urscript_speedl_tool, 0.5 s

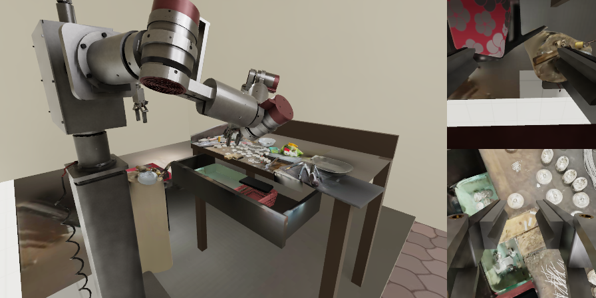R 41 300 1025, -17 85 50, 94 -1 33, 32. L -494 258 1337, 2 100 0, 68 -1 -74, 82. Camera 517, 0 31 95, 100 1 0

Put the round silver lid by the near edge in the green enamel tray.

speedl(in_tool([0.008, -0.007, 0.070, 0.08, 0.00, -0.13]), a=5) # right
rq_move(155) # right
speedl(in_tool([0.000, 0.000, 0.000, 0.00, 0.00, 0.00]), a=5) # left
rq_move(2) # left
